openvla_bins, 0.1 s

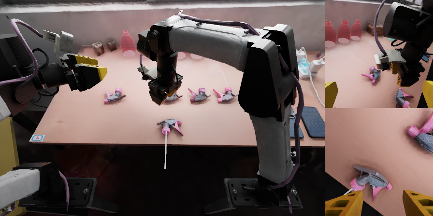R 9 -36 578, -3 62 78, 67 -57 48, 43. L -185 -119 459, 83 -32 46, 56 43 -71, 89. Camera 558, 0 -59 -81

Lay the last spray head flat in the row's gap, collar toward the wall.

128 128 128 129 103 95 116 121 129 130 121 116 129 241
